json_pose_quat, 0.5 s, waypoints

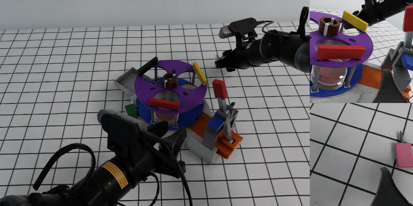R 602 -150 53, 65 27 -71, 37 -93 -3, 38. L 295 22 164, 73 -66 -19, -59 -75 31, 34. Camera 17 48 581, 64 1 -77, -1 -100 -2
{"right": {"position": [0.602, -0.150, 0.053], "rotation": [0.082, -0.910, -0.168, -0.369], "gripper": 0.038}, "left": {"position": [0.295, 0.022, 0.164], "rotation": [0.319, 0.755, -0.159, 0.550], "gripper": 0.034}}

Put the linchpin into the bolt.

{"right": {"position": [0.608, -0.164, 0.051], "rotation": [0.069, -0.909, -0.164, -0.377]}, "left": {"gripper": 0.035}}
